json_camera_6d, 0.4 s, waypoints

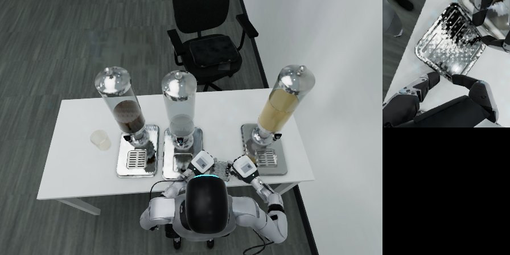R 196 211 1137, -37 22 90, -45 -89 4, 19, tips 11 115 167, 7 154 174, -1 112 104, -22 117 102, -41 127 102. L 99 192 1149, 43 31 85, 64 -76 -5, 19, tips 13 115 161, 20 156 174, 17 112 102, 38 117 97, 57 126 94. Camera 1145, 0 -48 -87
{"right": {"position": [0.196, 0.211, 1.137], "rotation": [-0.813, 0.395, -0.427, -0.453, -0.891, 0.038], "gripper": 0.019, "thumb": [0.011, 0.115, 0.167], "index": [0.007, 0.154, 0.174], "middle": [-0.001, 0.112, 0.104], "ring": [-0.022, 0.117, 0.102], "little": [-0.041, 0.127, 0.102]}, "left": {"position": [0.099, 0.192, 1.149], "rotation": [-0.632, -0.564, 0.532, 0.643, -0.765, -0.047], "gripper": 0.019, "thumb": [0.013, 0.115, 0.161], "index": [0.020, 0.156, 0.174], "middle": [0.017, 0.112, 0.102], "ring": [0.038, 0.117, 0.097], "little": [0.057, 0.126, 0.094]}}

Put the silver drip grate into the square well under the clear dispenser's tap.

{"right": {"position": [0.133, 0.214, 1.118], "rotation": [-0.769, 0.439, -0.465, -0.490, -0.872, -0.012], "gripper": 0.016, "thumb": [0.011, 0.114, 0.167], "index": [0.007, 0.154, 0.174], "middle": [-0.001, 0.112, 0.104], "ring": [-0.022, 0.117, 0.102], "little": [-0.041, 0.127, 0.102]}, "left": {"position": [0.056, 0.203, 1.125], "rotation": [-0.634, -0.557, 0.537, 0.619, -0.781, -0.080], "gripper": 0.016, "thumb": [0.013, 0.114, 0.161], "index": [0.020, 0.156, 0.174], "middle": [0.017, 0.112, 0.102], "ring": [0.038, 0.117, 0.097], "little": [0.057, 0.126, 0.094]}}
